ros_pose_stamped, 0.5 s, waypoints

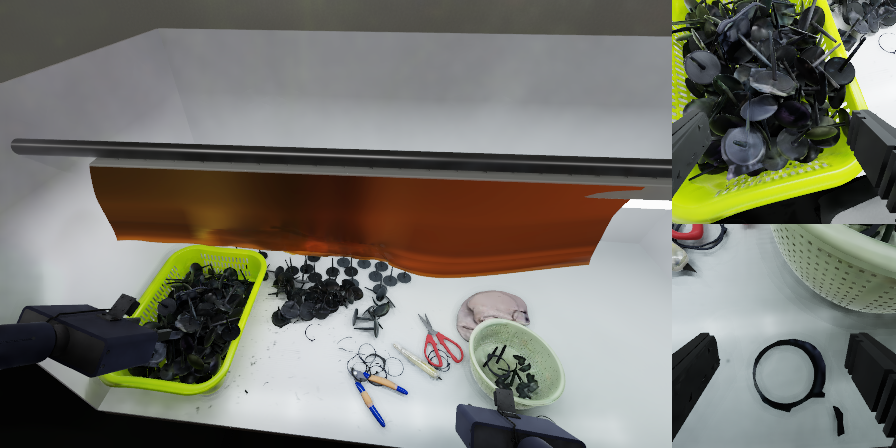R 507 -278 56, 58 -10 -81, -18 -98 0, 55. L 589 317 212, 58 -21 -79, -35 -94 -1, 60. Base. Camera 292 -1 698, 76 0 -65, -1 -100 0
right_pose: {position: {x: 0.5068, y: -0.2780, z: 0.0565}, orientation: {x: 0.947, y: -0.086, z: 0.307, w: 0.026}}
right_gripper: {position: 0.0546}
left_pose: {position: {x: 0.5894, y: 0.3172, z: 0.2117}, orientation: {x: 0.930, y: -0.170, z: 0.322, w: 0.055}}
left_gripper: {position: 0.0597}
base: {forward: 0.0000, left: 0.0000, turn_left: 0.000}

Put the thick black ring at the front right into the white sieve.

right_pose: {position: {x: 0.5033, y: -0.2806, z: 0.0172}, orientation: {x: 0.947, y: -0.085, z: 0.309, w: 0.027}}
right_gripper: {position: 0.0563}
left_pose: {position: {x: 0.5895, y: 0.3171, z: 0.2119}, orientation: {x: 0.930, y: -0.170, z: 0.322, w: 0.055}}
left_gripper: {position: 0.0598}
